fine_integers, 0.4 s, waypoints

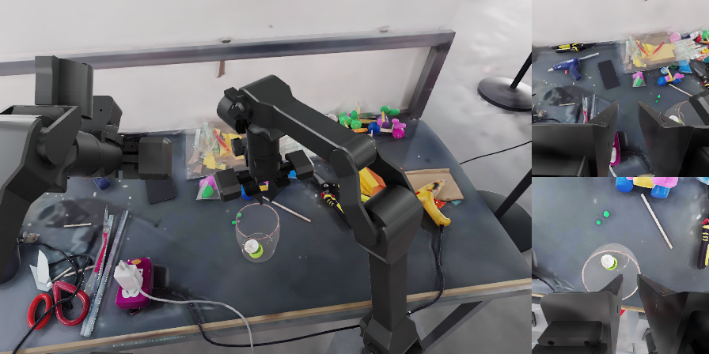R 301 -52 149, -2 -1 -100, 21 -98 1, 17. L 294 181 295, 65 -11 -76, -16 -99 0, 22. Camera -132 3 699, 66 -9 -74, -13 -99 0
30079,-5187,14856,31129,3336,-400,1653,29401,18086,29472,28803,-2225,10750,2162

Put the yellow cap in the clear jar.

42435,-10872,10856,31127,-428,2678,1674,29413,18023,29541,28795,-2238,10769,2159
